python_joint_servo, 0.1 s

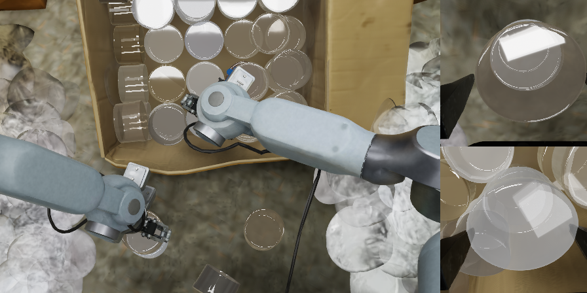R joints -5 73 -60 76 141 12 57, 534 29 169, 33 13 -93, -51 -81 -30, 92. L joints 155 61 -59 -105 -138 6 -32, 288 175 111, 0 0 -100, -31 -95 0, 101. Camera 103 4 1195, 33 0 -94, -1 -100 0
right.servo_j([-0.083, 1.270, -1.055, 1.331, 2.464, 0.204, 1.002])
right.gripper.move(0.092)
left.servo_j([2.714, 1.072, -1.025, -1.829, -2.413, 0.100, -0.551])
left.gripper.move(0.101)

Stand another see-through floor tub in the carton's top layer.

right.servo_j([-0.100, 1.299, -1.061, 1.245, 2.462, 0.173, 0.962])
right.gripper.move(0.076)
left.servo_j([2.720, 1.082, -1.021, -1.821, -2.418, 0.096, -0.548])
left.gripper.move(0.076)
